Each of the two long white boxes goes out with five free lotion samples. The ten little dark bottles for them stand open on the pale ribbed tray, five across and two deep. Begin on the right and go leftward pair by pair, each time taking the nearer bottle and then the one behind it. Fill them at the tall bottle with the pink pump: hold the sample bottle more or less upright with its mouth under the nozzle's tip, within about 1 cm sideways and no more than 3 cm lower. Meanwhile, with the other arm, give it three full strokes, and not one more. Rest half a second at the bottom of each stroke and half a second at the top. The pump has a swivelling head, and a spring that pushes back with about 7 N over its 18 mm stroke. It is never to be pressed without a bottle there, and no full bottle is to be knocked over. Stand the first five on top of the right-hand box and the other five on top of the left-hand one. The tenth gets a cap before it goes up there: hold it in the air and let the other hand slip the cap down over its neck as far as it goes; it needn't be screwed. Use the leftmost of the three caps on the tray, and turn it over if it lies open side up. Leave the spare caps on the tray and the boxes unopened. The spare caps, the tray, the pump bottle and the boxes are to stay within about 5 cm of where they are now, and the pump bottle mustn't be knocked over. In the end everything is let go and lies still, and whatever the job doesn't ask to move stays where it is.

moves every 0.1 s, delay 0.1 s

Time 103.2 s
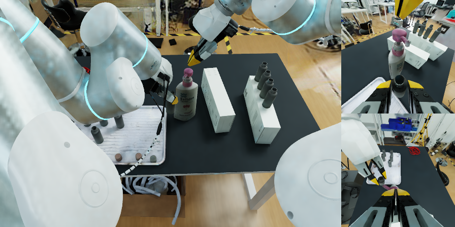C551 R517624399443582499497500600000e621510314 L509644385543583535572492431033e421508332

R500505499 L522489520
L509494516
L504497508
hold
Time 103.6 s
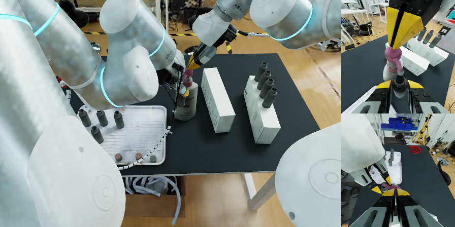C551 R517625399443582498497500600000e621511315 L513642389543583536572493431033e427505333

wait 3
R500508499
R499517497
R499519494
R499515493
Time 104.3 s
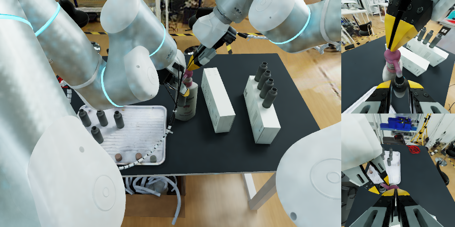C551 R517628399443582500498499600000e622512317 L513642389543583536572493431033e428505333

R500510495
R500509495
R500507495
R499505495
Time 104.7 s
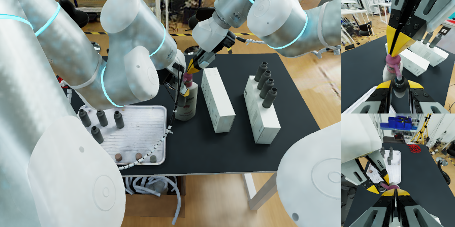C551 R517630399443582500498499600000e622513317 L513642389543583536572493431033e428505333

R500505495
R500505495
R500504495
R500504495
R500497495
R500490495
R500485498
R500484501
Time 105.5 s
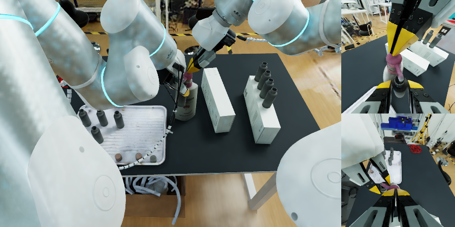C551 R517626399443582499497499600000e622512316 L513642389543583536572493431033e428505333

R500491501
R500497500
hold
hold
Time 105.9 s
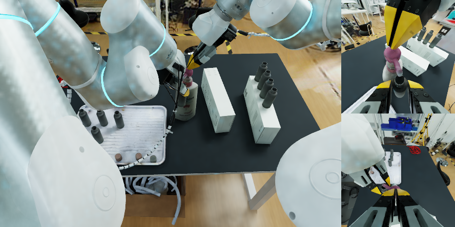C551 R517624399443582499497499600000e622511315 L513642389543583536572493431033e428505333

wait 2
R500509498
R499518496
R500519495
R500515495
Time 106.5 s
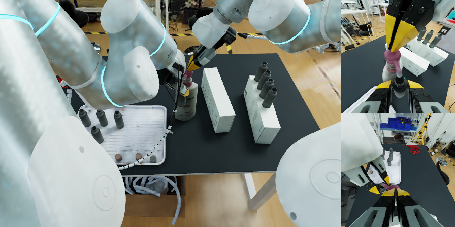C551 R517628399443582499498499600000e621512317 L513642389543583536572493431033e428505333

R500510497
R500509497
R500506497
R500505497
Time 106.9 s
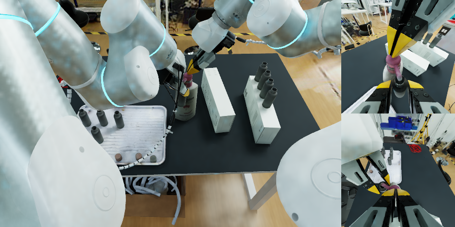C551 R517630399443582499498499600000e621513317 L513642389543583536572493431033e428505333

R500505497
R500505497
R500504497
R500504497
R500497497
R500490497
R500485500
R501484502 Le496499497
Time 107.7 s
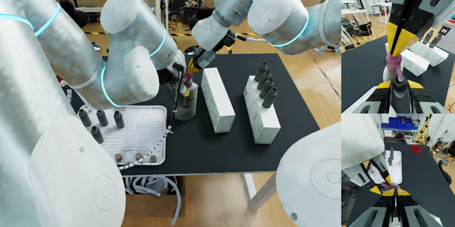C551 R517626398443582499497500600000e622512316 L514642388544583535571492430033e427505333

R501491502 Le496499497
R501497502 L491500508
L495499505
hold
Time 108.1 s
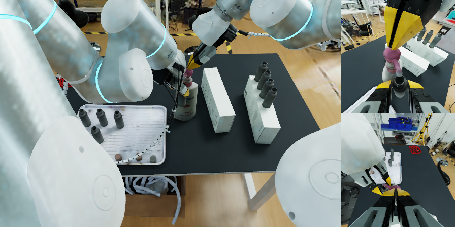C551 R517624399443582499497500600000e621511315 L513642390543583536572493431033e427505332

L501500497
hold
R500509499
R499518497
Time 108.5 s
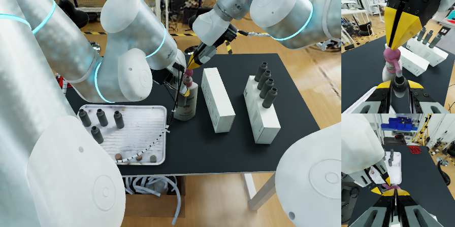C551 R517625399443582499498499600000e621512316 L513642389543583536572493430033e427505332

R499519495
R499515494
R500510496
R500509496
